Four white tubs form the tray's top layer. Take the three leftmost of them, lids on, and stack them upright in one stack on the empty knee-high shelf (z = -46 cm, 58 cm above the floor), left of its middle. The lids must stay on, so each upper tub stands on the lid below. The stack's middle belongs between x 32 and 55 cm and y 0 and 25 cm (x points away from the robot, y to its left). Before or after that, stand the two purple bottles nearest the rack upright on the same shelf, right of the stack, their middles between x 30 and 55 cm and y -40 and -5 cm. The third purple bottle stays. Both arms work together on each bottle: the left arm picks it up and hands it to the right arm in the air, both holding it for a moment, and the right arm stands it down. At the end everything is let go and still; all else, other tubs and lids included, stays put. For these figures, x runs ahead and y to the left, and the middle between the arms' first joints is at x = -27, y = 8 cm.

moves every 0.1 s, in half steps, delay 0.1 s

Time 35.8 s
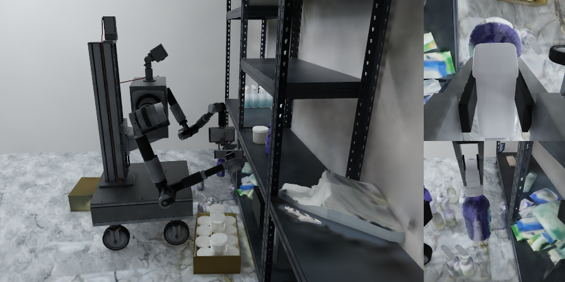C520 R516677681503535594600498497082e435690597 L509683707500600499401500487017e464663764

R472602545500502502500 L507474491
R474594541 L504492499
R480570530
R485548520500502502500 Le519486525
R493522511e482498514 Le519486525
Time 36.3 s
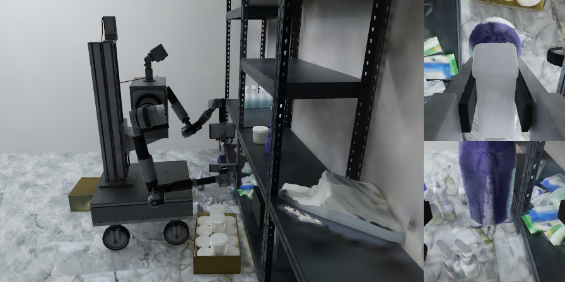C520 R511698690505535594600499495082e423691601 L509680706500600499401500488017e469658764

R496506503 L503498504
hold
hold
hold
hold
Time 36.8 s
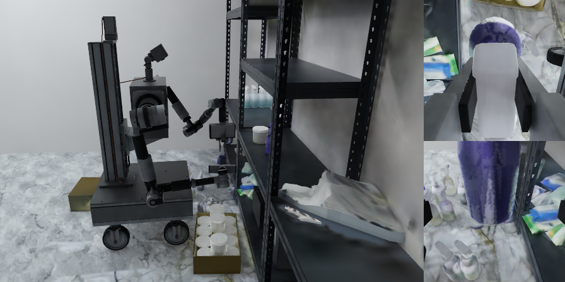C520 R510699691505535594600499495082e421690602 L510680707500600500401500487017e471657766

hold
hold
hold
R500506518
R498512534
R498514550
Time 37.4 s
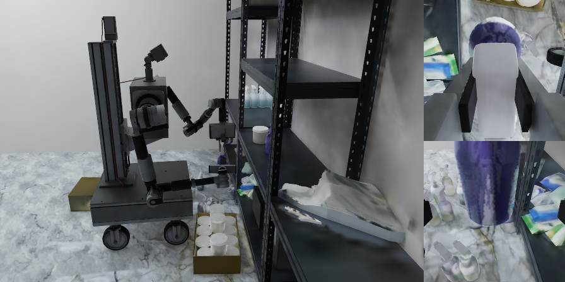C520 R510701694505535594600499495082e421690604 L510680706500600500401500487017e471657767

R496516560
R496510558
R499502552
R501500542
R501498536
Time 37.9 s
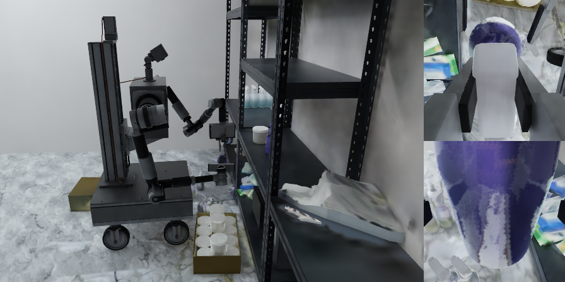C520 R509704707505535594600500495082e421689610 L510680706500600500401500487017e471657767

R502500518500500500460e509502495
R499498506502500500460e506504487
R498502500500498500466
R500502500500500500471
R500500500500500500471
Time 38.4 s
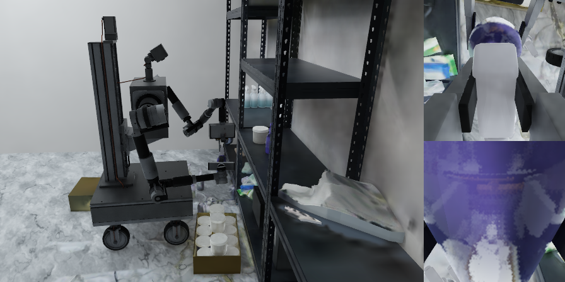C520 R510703710504534594600499496054e423689611 L510680706500600500401500487017e471657767

R498500500500500500471
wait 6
L500500500500500500540
L500500500500500500540
L500500500500500500524
hold
hold
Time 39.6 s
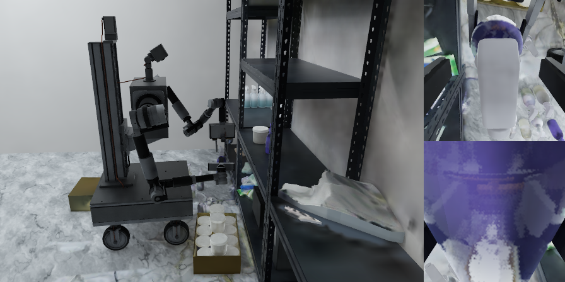C520 R509705709504535593600500495054e423689609 L510680706500600500401500487057e470658769

hold
R503496476 L497496522
R506494452 L494492544
R514472425 L488512559490500499500
R518450410 L483534568482500500500e467546597
R523420418500498498490 L483574526474498499525e444560590
R523398434 L486602480466498496525
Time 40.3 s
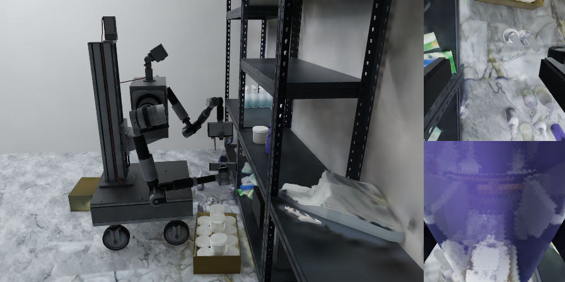C520 R512694692503535594600500497054e427690602 L508686717503599487401501486075e463666782

R524386441498496498490 L481614461464500497507
R524386443 L481614461466500498500
R526384443500498498490 L481612459466500498500
R524384443 L481612459464500497500
R526384443500498498490 L481612459464500497500e391546516
